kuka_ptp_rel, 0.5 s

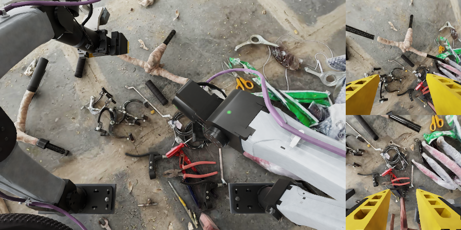R joints 48 84 55 -59 10 47, 184 -103 273, 16 -8 -98, 1 -100 8, 45. L joints -4 113 83 -42 19 -3, 431 185 268, 27 -35 -90, -12 -94 33, 86. Camera 84 -1 799, 26 0 -97, 0 -100 0

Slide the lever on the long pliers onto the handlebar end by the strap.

R: PTP_REL {A1 11.00, A2 4.26, A3 -7.58, A4 7.72, A5 -1.84, A6 11.74}
R: GRIP(44.9)
L: PTP_REL {A1 -1.60, A2 13.31, A3 8.39, A4 4.07, A5 4.50, A6 -1.53}
L: GRIP(85.5)
